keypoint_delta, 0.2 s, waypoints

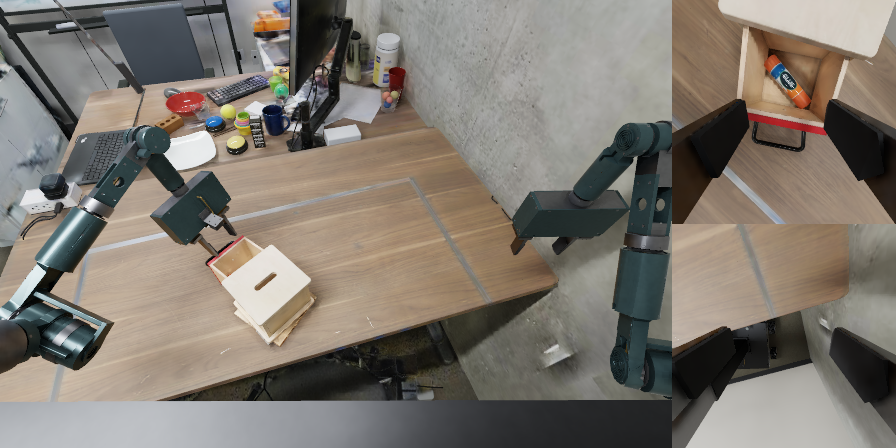R 425 565 374, 3 100 3, 100 -3 -1, 80. L -276 640 442, 33 93 -18, -47 0 -88, 60. Base. Camera 791, 0 79 61, 100 0 0

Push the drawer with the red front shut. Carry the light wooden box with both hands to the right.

R498501501500500499500500500 L500500500498500496502500504 B500500500
